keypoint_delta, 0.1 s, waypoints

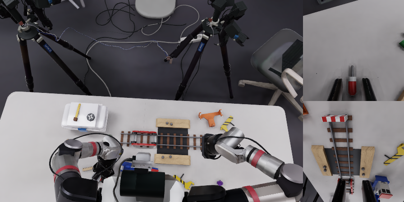R 255 1163 204, -24 97 8, -7 7 -100, 23. L -295 1339 64, -37 69 -62, -86 0 51, 27. Camera 1358, -1 93 37, 100 1 0

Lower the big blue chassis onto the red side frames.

R500501500500499504499499495 L503492506497502504505502499
